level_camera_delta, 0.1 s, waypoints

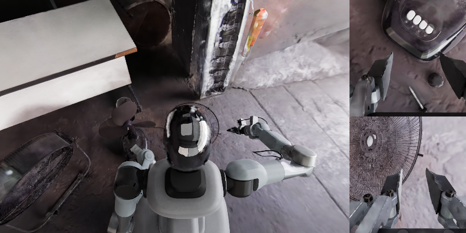R 407 1379 672, -40 83 38, 89 45 -4, 28. L -248 1413 497, -29 89 36, 66 -8 74, 56. Camera 1591, 0 87 50, 100 0 0

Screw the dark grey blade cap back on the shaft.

R501501500499500499499 L512520507493493492499
